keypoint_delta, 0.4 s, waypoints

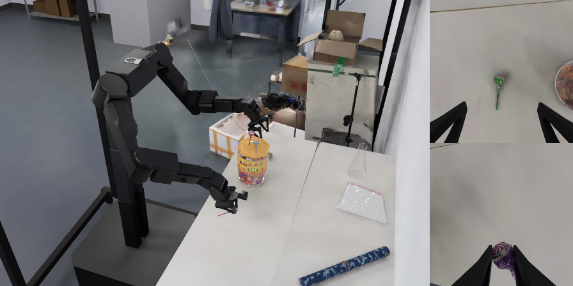R 81 1206 1271, 45 89 8, -32 24 -92, 25. L 255 1178 1806, 47 85 -25, -47 0 -88, 84. Camera 1318, 0 56 83, 100 0 0

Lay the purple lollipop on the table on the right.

R528571448461521488461511496 L500500500498500496502500504
